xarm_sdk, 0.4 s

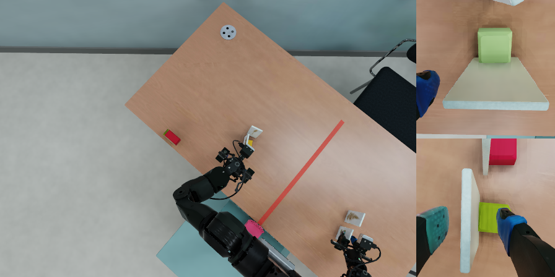R 284 -292 75, 60 20 -78, 26 -96 -4, 36. L 213 242 66, 17 0 -99, 0 -100 0, 89. Camera 66 272 1277, 13 11 -99, 65 -76 0
right.set_servo_cartesian([283.9, -292.3, 74.9, -176.8, -39.0, 13.3])
right.set_gripper_position(316)
left.set_servo_cartesian([213.1, 241.9, 66.1, 179.8, -9.9, 0.1])
left.set_gripper_position(789)

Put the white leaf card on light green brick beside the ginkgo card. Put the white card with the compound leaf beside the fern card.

right.set_servo_cartesian([291.8, -287.9, 98.7, -177.2, -38.9, 13.5])
right.set_gripper_position(321)
left.set_servo_cartesian([200.8, 244.3, 80.9, 179.8, -9.9, -0.2])
left.set_gripper_position(795)
